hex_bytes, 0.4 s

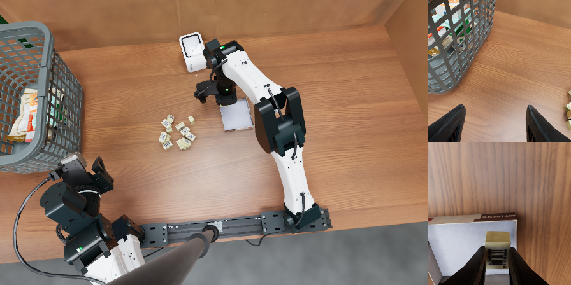R 28 765 411, 0 100 0, -10 0 100, 19. L -346 633 146, -31 48 82, 91 -8 40, 52. Camera 824, -1 95 32, 100 1 0

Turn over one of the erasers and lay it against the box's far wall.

7F982182D8137717AFE1480378A7F58B07EE8307DB
